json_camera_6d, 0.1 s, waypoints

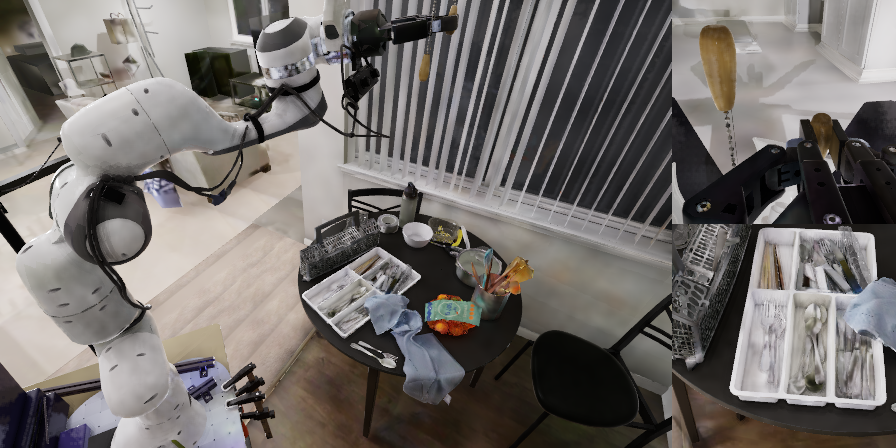R 189 -333 567, 92 7 -38, 35 -58 74, 16. Camera 1229, 0 -79 -61
{"arm": {"position": [0.189, -0.333, 0.567], "rotation": [0.162, 0.815, 0.557, 0.348, -0.575, 0.740], "gripper": 0.016}}

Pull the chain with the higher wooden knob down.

{"arm": {"position": [0.189, -0.317, 0.579], "rotation": [0.166, 0.816, 0.554, 0.349, -0.574, 0.741], "gripper": 0.000}}
